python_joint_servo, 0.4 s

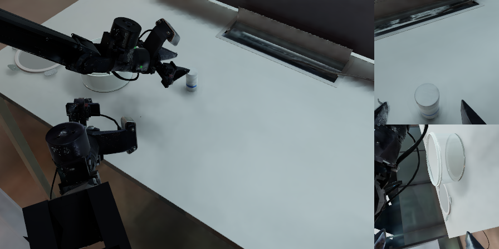R joints 59 97 44 39 16 99, 280 91 150, 69 68 -26, -25 -10 -96, 67. L joints -22 122 81 16 0 1, 559 78 110, 83 -34 -44, -38 -92 0, 62. Camera 4 -390 748, 50 39 -77, 62 -78 0
right.servo_j([1.027, 1.692, 0.769, 0.687, 0.271, 1.724])
right.gripper.move(0.067)
left.servo_j([-0.386, 2.129, 1.406, 0.283, -0.001, 0.024])
left.gripper.move(0.062)

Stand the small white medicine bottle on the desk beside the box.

left.servo_j([-0.385, 2.124, 1.412, 0.299, -0.004, 0.017])
left.gripper.move(0.063)
